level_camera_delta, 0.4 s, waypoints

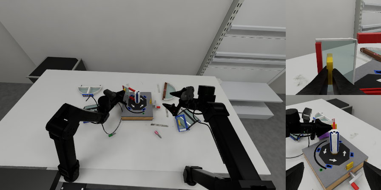R 152 486 381, -76 38 52, 57 1 82, 87. L -115 618 542, 56 -2 83, 83 0 -56, 8. Camera 739, 3 77 64, 100 -3 0

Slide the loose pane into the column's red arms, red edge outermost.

R500500500500500500501 L504502497499500500492
